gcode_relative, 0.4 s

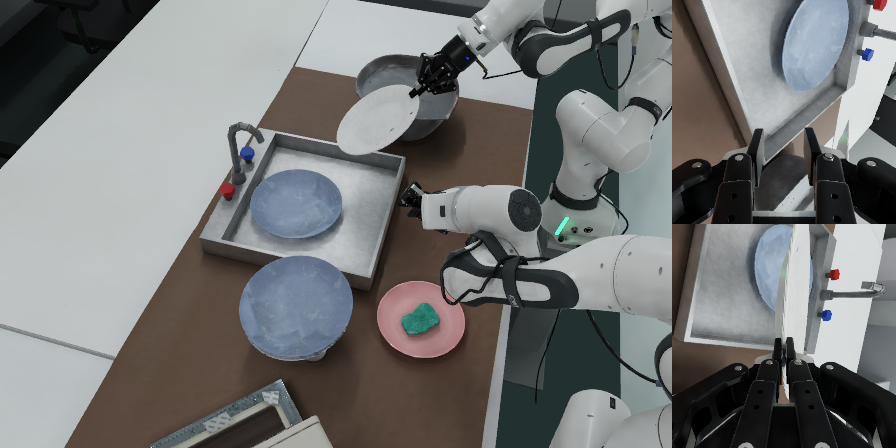R 451 -342 300, 61 43 -67, 65 21 73, 6. L 393 -33 242, 60 -45 -66, 71 -9 70, 32. Camera 301 799 1192, 19 -60 -77, -96 -29 0

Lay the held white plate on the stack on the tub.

T1 G91 G1 X6.4 Y45.8 Z-9.1 A1.8 B-0.9 C6.8 S0.0
T2 G91 G1 X5.2 Y-12.8 Z18.7 A-3.3 B-3.3 C1.4 S31.8
